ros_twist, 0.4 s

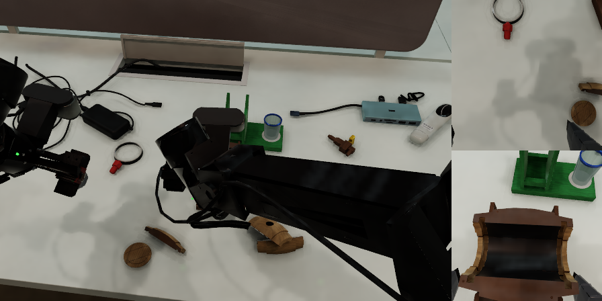R 403 5 90, 74 3 -67, 4 -100 0, 87. L 321 242 151, 45 -12 -88, -25 -97 1, 87. Camera -37 -53 611, 68 7 -73, 11 -99 0

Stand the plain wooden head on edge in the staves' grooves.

right_twist: {linear: {x: -0.026, y: -0.005, z: 0.058}, angular: {x: 0.00, y: 0.00, z: 0.00}}
right_gripper: {position: 0.088}
left_twist: {linear: {x: -0.014, y: -0.044, z: -0.034}, angular: {x: 0.04, y: 0.16, z: -0.09}}
left_gripper: {position: 0.059}
